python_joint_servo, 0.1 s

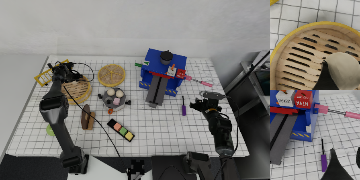R joints -9 45 -39 3 34 -3, 261 -335 259, 81 -11 -58, -13 -99 -1, 32. L joints 15 120 -99 -6 48 9, 505 419 101, 40 6 -91, 16 -99 1, 43. Camera -104 22 910, 55 -2 -84, 0 -100 2
right.servo_j([-0.159, 0.786, -0.687, 0.059, 0.589, -0.057])
right.gripper.move(0.032)
left.servo_j([0.269, 2.101, -1.735, -0.102, 0.844, 0.153])
left.gripper.move(0.043)

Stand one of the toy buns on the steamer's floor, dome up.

left.servo_j([0.287, 2.187, -1.758, -0.052, 0.759, 0.044])
left.gripper.move(0.037)
